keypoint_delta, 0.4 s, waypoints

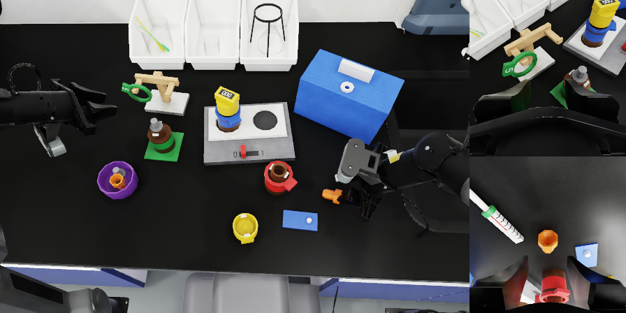R 211 627 265, -38 91 17, -38 1 -92, 50. L -304 531 430, 60 61 51, 65 0 -76, 41. Camera 697, -4 87 48, 100 4 0

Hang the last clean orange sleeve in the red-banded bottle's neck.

R501512501505500505502501496 L500500500503500496497500503
